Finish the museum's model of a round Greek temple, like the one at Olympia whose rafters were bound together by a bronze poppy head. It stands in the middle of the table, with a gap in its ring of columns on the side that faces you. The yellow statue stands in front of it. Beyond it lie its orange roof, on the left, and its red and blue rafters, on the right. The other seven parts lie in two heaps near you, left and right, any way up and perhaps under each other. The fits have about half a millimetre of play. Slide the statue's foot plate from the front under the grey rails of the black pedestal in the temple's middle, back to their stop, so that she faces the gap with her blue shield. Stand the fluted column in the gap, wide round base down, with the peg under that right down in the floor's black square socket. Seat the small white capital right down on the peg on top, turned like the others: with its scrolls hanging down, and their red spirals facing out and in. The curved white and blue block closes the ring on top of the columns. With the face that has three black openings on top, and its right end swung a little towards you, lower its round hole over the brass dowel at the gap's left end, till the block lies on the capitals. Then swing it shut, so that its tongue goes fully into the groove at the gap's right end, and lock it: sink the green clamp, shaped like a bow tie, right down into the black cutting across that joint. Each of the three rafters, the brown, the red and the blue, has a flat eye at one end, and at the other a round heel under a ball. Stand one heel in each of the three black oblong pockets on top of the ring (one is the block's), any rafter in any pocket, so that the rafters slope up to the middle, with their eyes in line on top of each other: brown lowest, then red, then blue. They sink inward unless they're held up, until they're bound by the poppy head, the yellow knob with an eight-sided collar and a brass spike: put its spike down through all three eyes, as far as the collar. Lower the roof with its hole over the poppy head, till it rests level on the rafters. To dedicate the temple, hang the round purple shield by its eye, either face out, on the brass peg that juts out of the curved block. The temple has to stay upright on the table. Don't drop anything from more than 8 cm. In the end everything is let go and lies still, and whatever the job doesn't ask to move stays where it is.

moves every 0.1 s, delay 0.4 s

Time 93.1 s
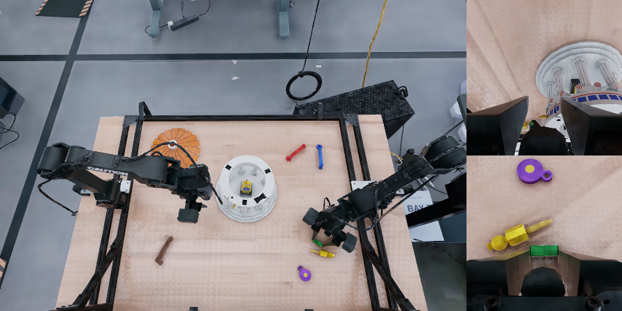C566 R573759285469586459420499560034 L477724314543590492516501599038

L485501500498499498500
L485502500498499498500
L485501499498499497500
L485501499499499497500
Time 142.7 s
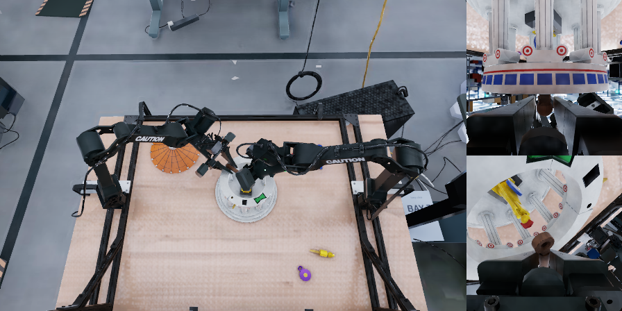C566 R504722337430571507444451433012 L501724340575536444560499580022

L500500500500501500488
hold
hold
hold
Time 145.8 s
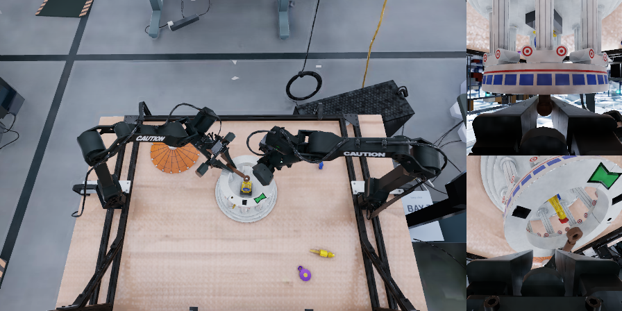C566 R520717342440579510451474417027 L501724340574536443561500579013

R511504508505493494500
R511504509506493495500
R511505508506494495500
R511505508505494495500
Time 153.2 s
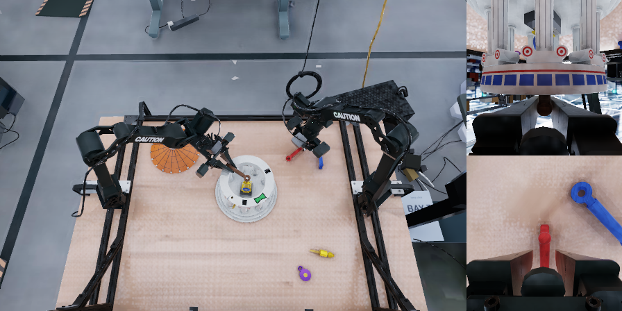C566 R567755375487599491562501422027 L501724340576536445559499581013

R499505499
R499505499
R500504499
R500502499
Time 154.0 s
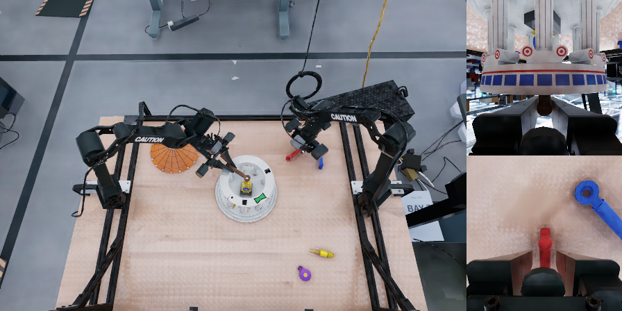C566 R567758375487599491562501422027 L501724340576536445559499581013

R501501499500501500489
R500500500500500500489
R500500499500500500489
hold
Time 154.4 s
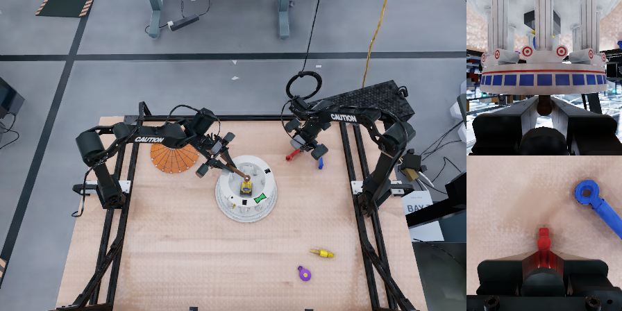C566 R567758375487599491562501422013 L501724340576536445559499581013

hold
hold
hold
R500494500
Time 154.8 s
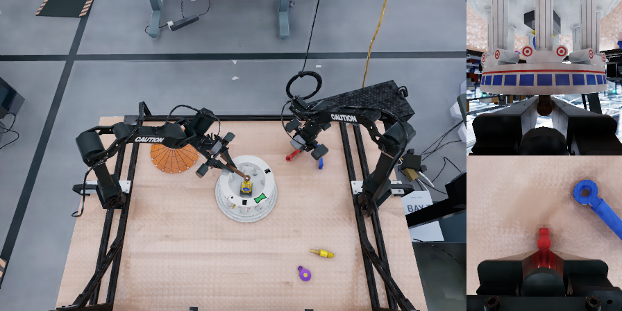C566 R567758375487599491562501421013 L501724340576536445559499581013

R500488500
R499484501
R499485499
R499484500
R500489500
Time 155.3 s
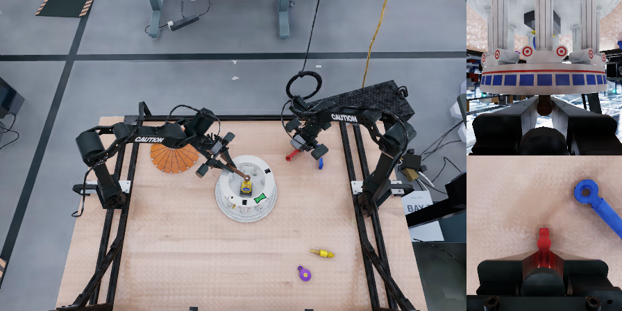C566 R567756375486599492562502421013 L501724340576536445559499581013

R498490498
R495489496500501501490
R494486495500502502490
R494486495
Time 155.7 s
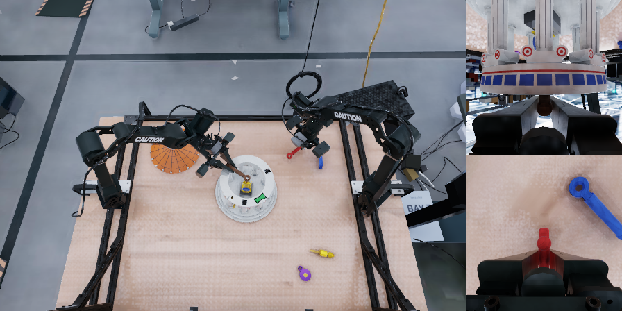C566 R567751375487599491562501422013 L501724340576536445559499581013

R494487495500502502490
R494487495
R494487495501501502490
R495490496
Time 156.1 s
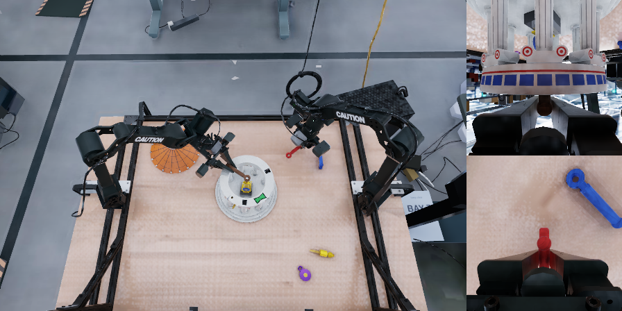C566 R565746373485599492561502420013 L501724340576536445559499581013

R494491495500501502490
R493491493500502502490
R491489492500502502490
R491491492499502502490
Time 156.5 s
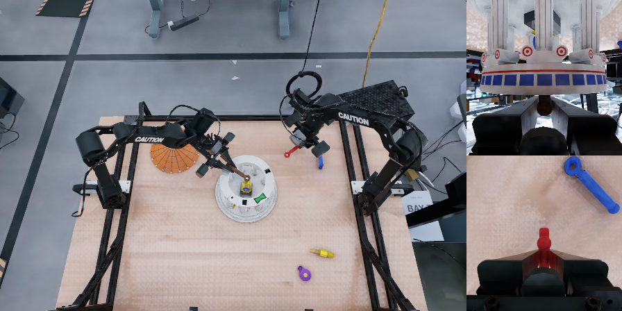C566 R562742371483598493560504420013 L501724340576536445559499581013

R490490492499502502490
R491490492500502503490
R491491492500502503490
R492491493
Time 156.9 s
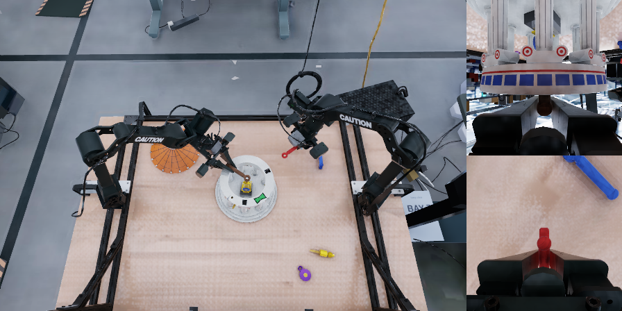C566 R559738368480598493557505418013 L501724340576536445559499581013

R491490493500501502490
R491490492499502502490
R491490492499502503490
R491490492499502503490
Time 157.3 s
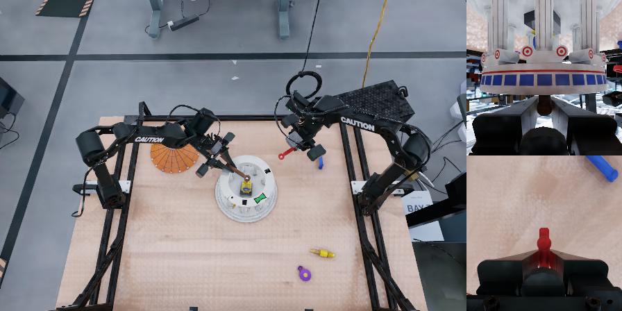C566 R555735365477597493555507417013 L501724340576536445559499581013

R492491492
R491489492499502503490
R491490492499502503490
R491491493499502502490
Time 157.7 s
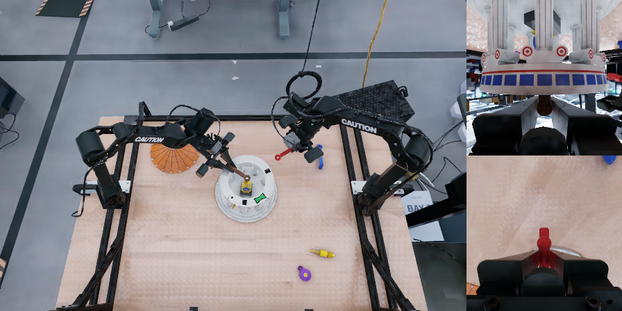C566 R552731362474596493553508416013 L501724340576536445559499581013

R491490493499501502490
R492490492499501502490
R491490492499501503490
R491491492499502503490
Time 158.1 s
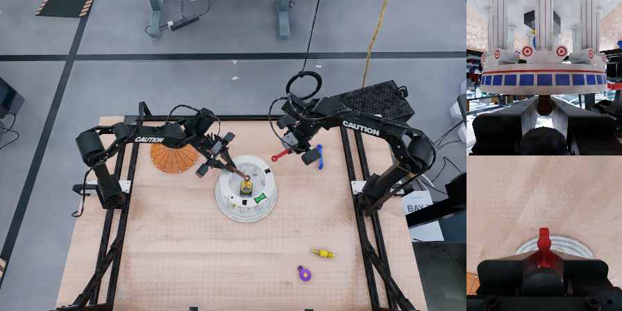C566 R548727359470595492550509414013 L501724340576536445559499581013

R491490492499502503490
R491490492498502502490
R491489492498501502490
R491491492498501502490
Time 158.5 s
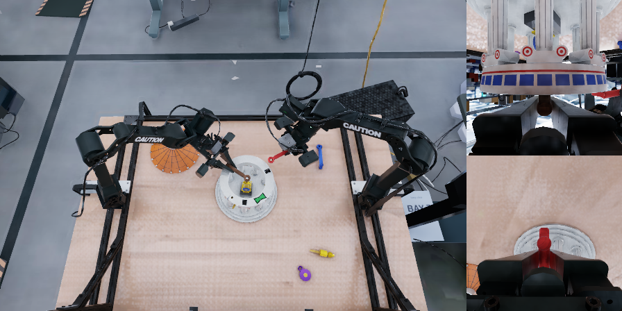C566 R545724356467594491549509413013 L501724340576536445559499581013

R491492492498501503490
R490492492498501503490
R490493491498501502490
R490492491498502502490
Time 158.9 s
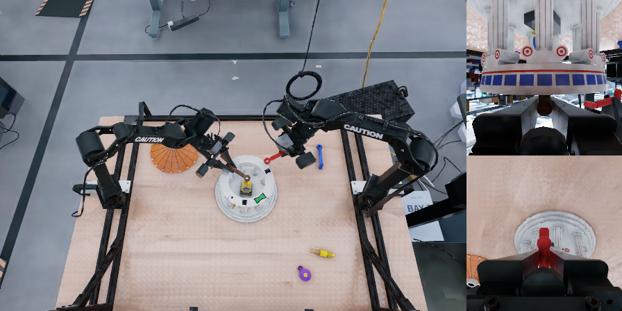C566 R541720353464593490547509412013 L501724340576536445559499581013

R490493491498502502490
R489493491498501503490
R490493492498501503490
R491493493497501502490
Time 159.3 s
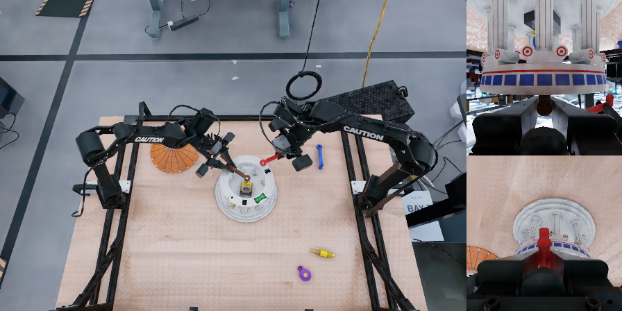C566 R537717349461591488545508411013 L501724340576536445559499581013

R495496496
R495499495498501501490
R494501495
R492501493498501502490
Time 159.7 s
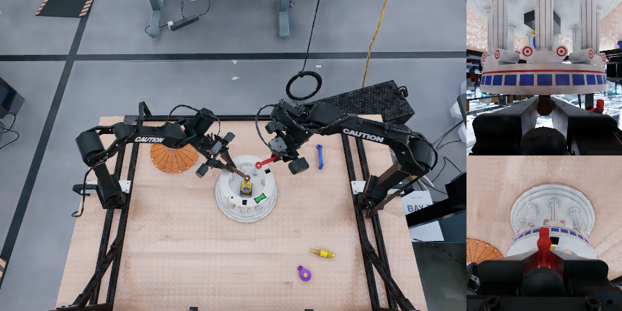C566 R533714346458590486543506410013 L501724340576536445559499581013

R493501494
R494500495498500502490
R495500495
R496501496499501501490
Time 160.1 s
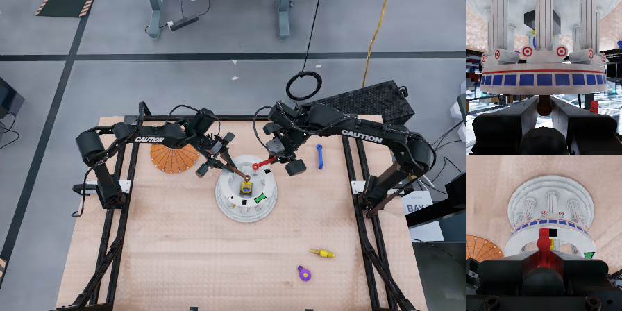C566 R531714344456589485542505410013 L501724340576536445559499581013

R496501496
R496500497499501501490
R497500497
R496500497498500501490
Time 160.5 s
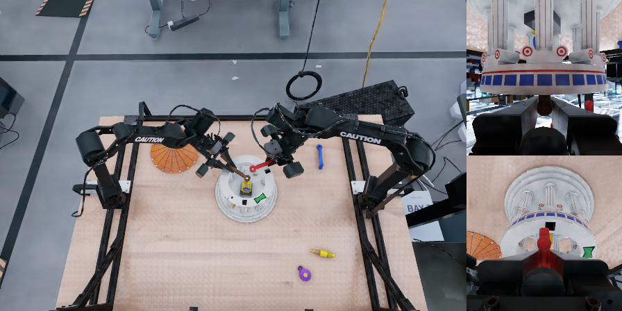C566 R529714342454587483542504409013 L501724340576536445559499581013

R496501497
R496500496
R496500497499501501490
R496500497
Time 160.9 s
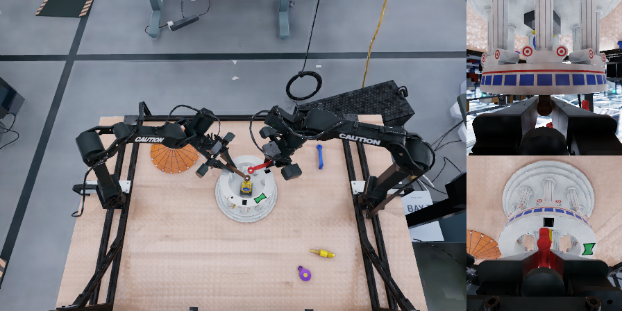C566 R527715340453587482541503409013 L501724340576536445559499581013

R496500497498501501490
R496500497
R497500497
hold
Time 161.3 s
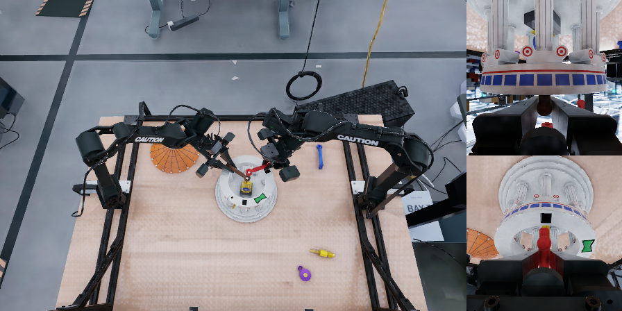C566 R525715339452586481540503409013 L501724340576536445559499581013

hold
hold
hold
hold
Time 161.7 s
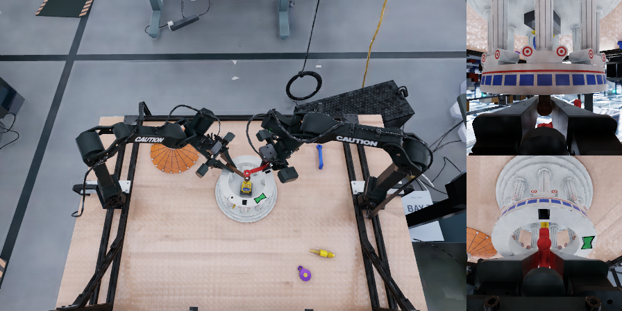C566 R524715338452585480540502408013 L501724340576536445559499581013

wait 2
R500505500
R500507501499500500490
R500509501
R501509500498500499490
R501508499
R500504499
R500505500
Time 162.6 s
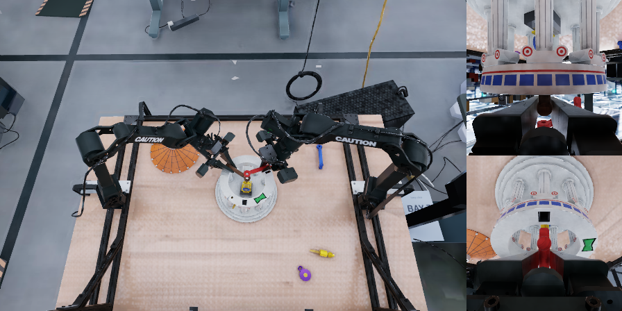C566 R524717338452585480540501408013 L501724340576536445559499581013

R500505500
R500506500
R500505500
R500504499
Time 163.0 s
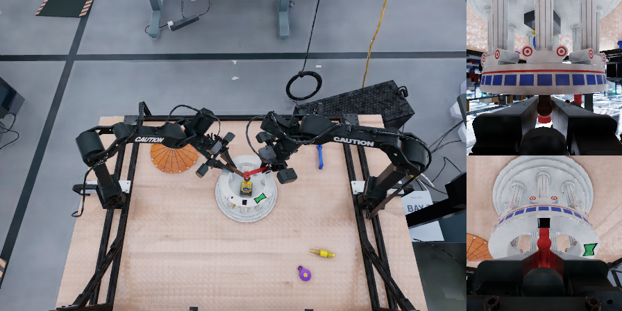C566 R524719338452585479540500408013 L501724340576536445559499581013

R500505499
R500505500
R500505500
R501504499
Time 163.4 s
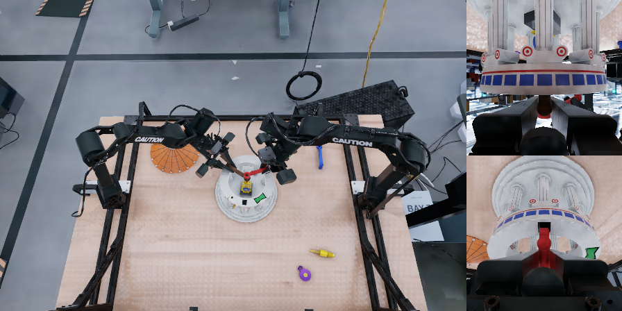C566 R524721338452585479540499408013 L501724340576536445559499581013

R500504499
R500505499
R500505500
R500503500
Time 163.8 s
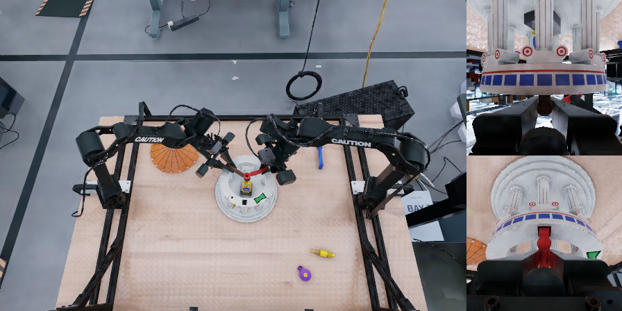C566 R524723338452585479540499408013 L501724340576536445559499581013

hold
hold
hold
hold
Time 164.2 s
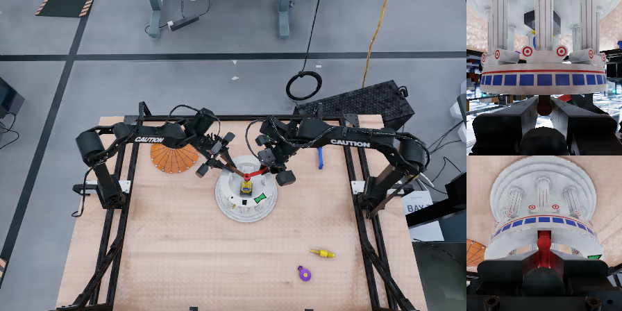C566 R524724338452585479540499408013 L501724340576536445559499581013

R500501499499500499514
R501501500499501499511
R500501500500500500509
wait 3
R503494501
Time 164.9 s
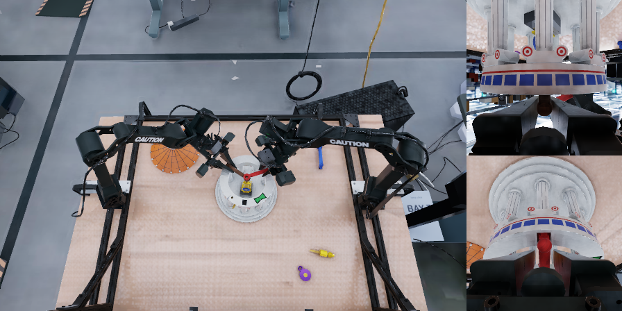C566 R524725338453585478539498408022 L501724340576536445559499581013

R506489503
R507487504
R507487503
R509492504502498500500
R512498505504496500500
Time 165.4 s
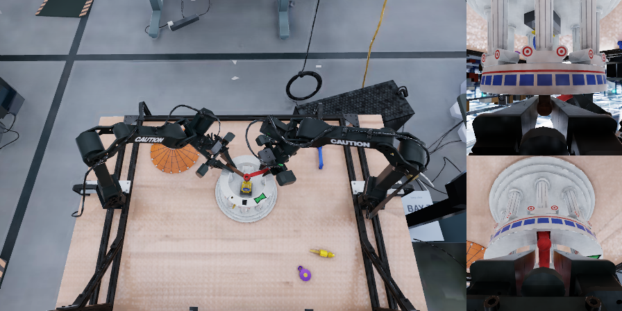C566 R526723339453585478539498408022 L501724340576536445559499581013

R514501506505495501500
R514502506505496501500
R512501505504497500500
R512504506505496500500
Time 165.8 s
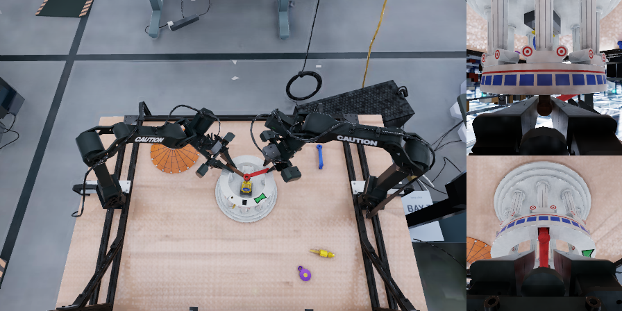C566 R529719340453586479542501409022 L501724340576536445559499581013

R512505506505495500500
R512507506505495500500
R512507505505495500500
R513507505506495500500
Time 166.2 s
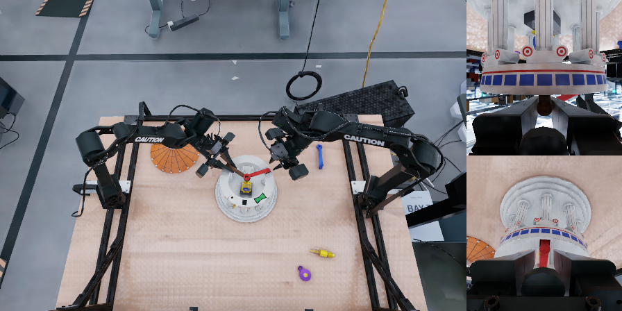C566 R534720342454587482547507412022 L501724340576536445559499581013

R509505503504496500500
R508505504504496500500
R510506505504495500500
R512507506505495500500
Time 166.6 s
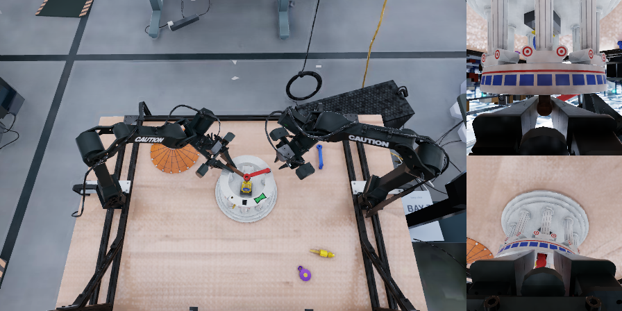C566 R539723344455588485553513416022 L501724340576536445559499581013

R513507505505495499500
R513507505505495499500
R509505503504496500500
R509505503503496500500
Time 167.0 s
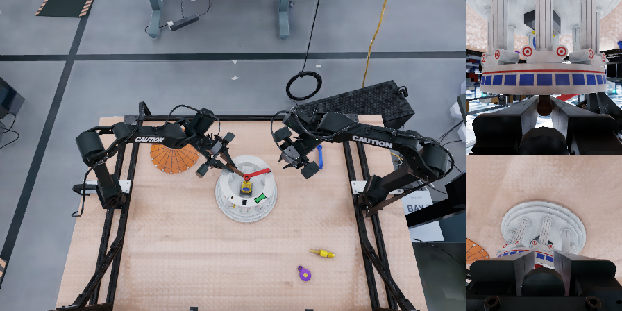C566 R543725346456589487558517421022 L501724340576536445559499581013

R510505505504495499500
R512507506505494499500
R512507505505494499500
R513507505504494500500
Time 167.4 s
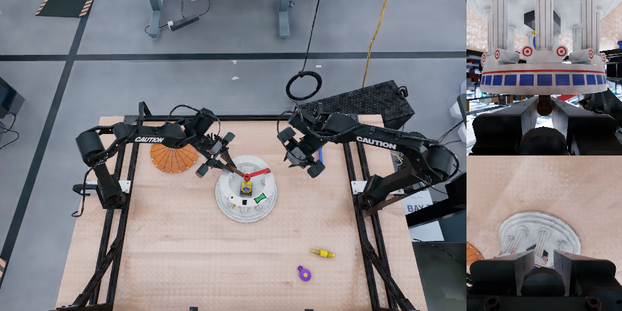C566 R548727347457590489563521425022 L501724340576536445559499581013

R509505504503496500500
R509505504503496499505
R510506504504495499505
R513508505504494499500
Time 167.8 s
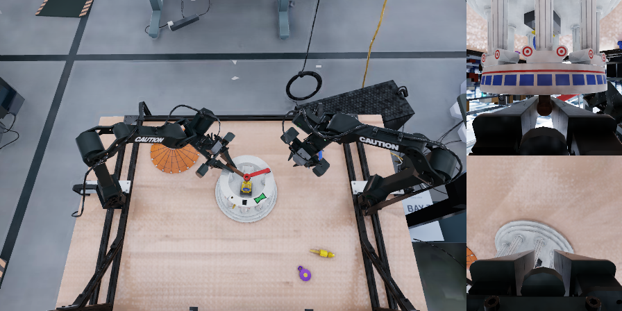C566 R553730350459591491569525432022 L501724340576536445559499581013

R513507505504494499500
R512506505504494499500
R509505504503496499500
R509505504503496499500
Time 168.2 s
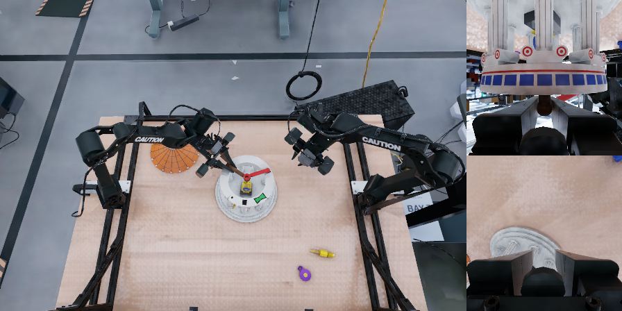C566 R557732351461592493574527438026 L501724340576536445559499581013

R511506504503495499500
R512507505504494499500
R512507505504493499500
R513507505504494499500
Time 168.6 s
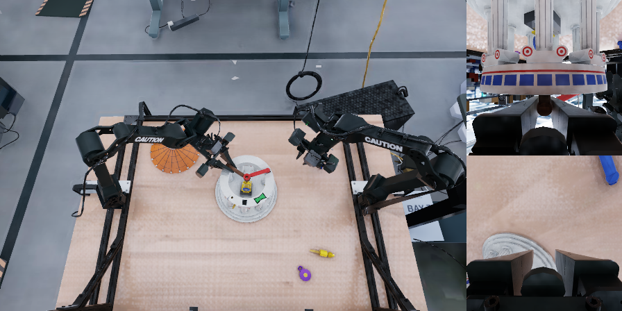C566 R561734353462592494578528444026 L501724340576536445559499581013

R510506504503496499500
R509505504503495499500
R511506505503494499500
R512507505503494499500
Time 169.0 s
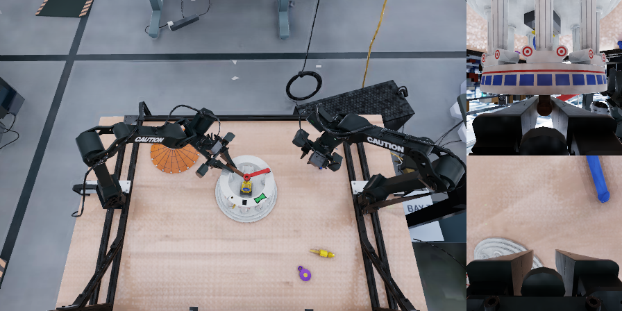C566 R566737355464593496583530453026 L501724340576536445559499581013

R513507505503494498500
R512507505503494498500
R510506504502495499500
R510506504502495499500
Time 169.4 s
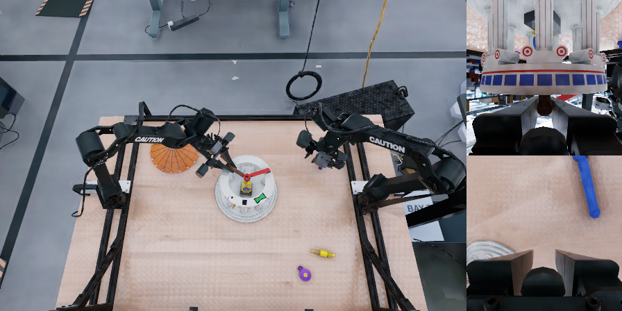C566 R571739357466594497587530460026 L501724340576536445559499581013

R511506505502495499500
R512506505503494499500
R511506504502494498500
R510506504502495499500
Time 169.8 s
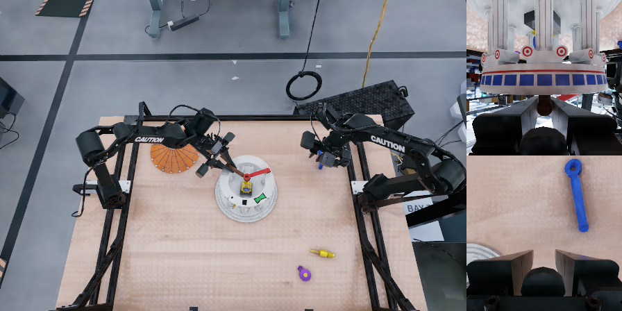C566 R575742358468595497590530467026 L501724340576536445559499581013

R509505504502495499500
R507504503502496499500
R506503502501496499500
R506504502501497499500
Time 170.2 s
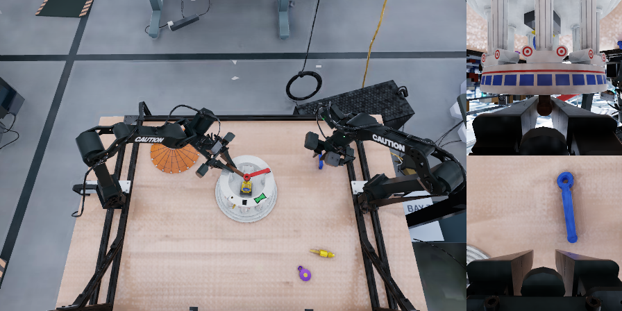C566 R579744360470595498593529476026 L501724340576536445559499581013

R507504503501497499500
R506504502501497499500
R505504502
R504503502501498500500
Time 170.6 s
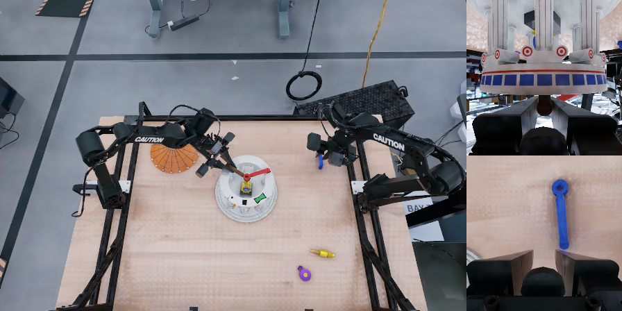C566 R582745361471596498594528481026 L501724340576536445559499581013

R504502502501498500500
R504502502501497500500
R505503501500498499500
R505503501500498499500
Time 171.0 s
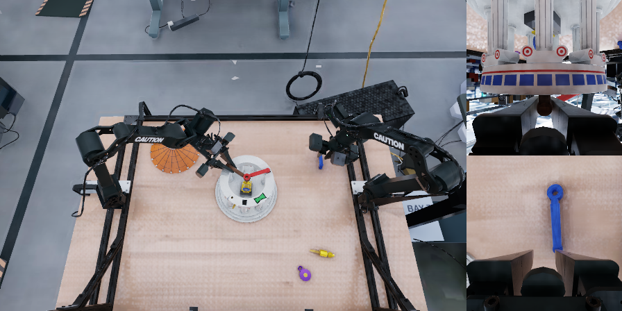C566 R584747362471596499595528484026 L501724340576536445559499581013

R504503501501498499500
R504503502501497500500
R504503502
R504502502501498499500
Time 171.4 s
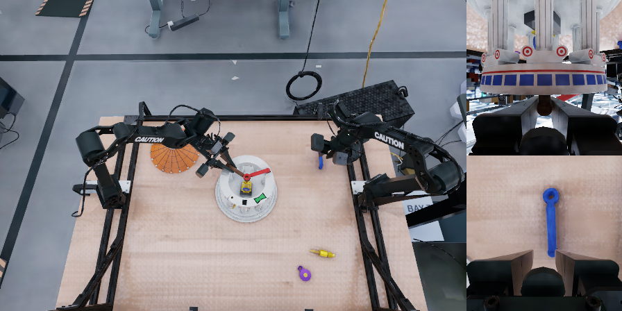C566 R586747363472596498595528487026 L501724340576536445559499581013

R504502501
R503503500
hold
hold
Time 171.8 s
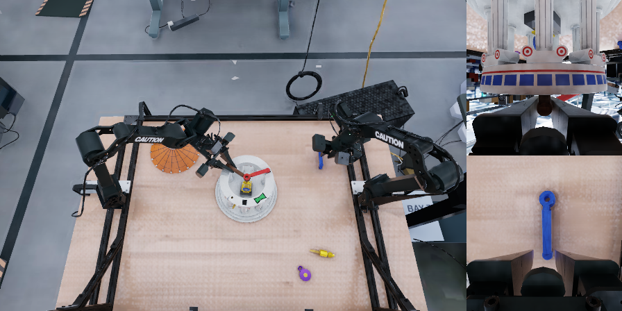C566 R587748363473596499596527491026 L501724340576536445559499581013

hold
hold
R499504500499499500500
R498507500
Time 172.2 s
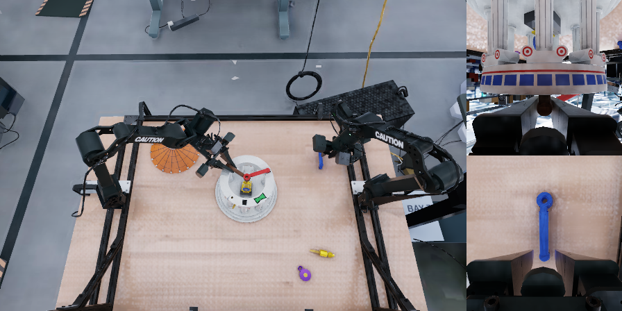C566 R588749363473596499596527492026 L501724340576536445559499581013

R498508500
R498508499
R498507500
R498506500
R499505501
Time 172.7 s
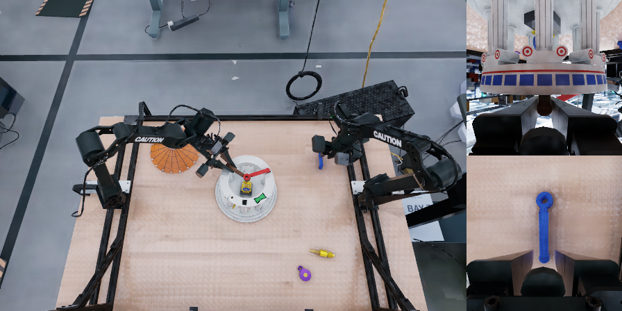C566 R587751363473596498596526492026 L501724340576536445559499581013

R499504500
R499504500
R499504500
R499505500
